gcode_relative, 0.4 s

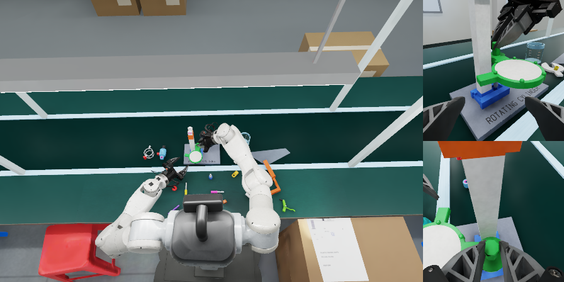R 561 43 128, 16 69 -71, 98 -22 1, 16. L 457 138 102, 73 -62 -29, -65 -76 0, 70. Camera -152 -30 1395, 50 0 -86, -2 -100 -1

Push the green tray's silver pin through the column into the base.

T1 G91 G1 X0.0 Y-0.1 Z-5.3 A0.0 B0.0 C0.0 S0.0
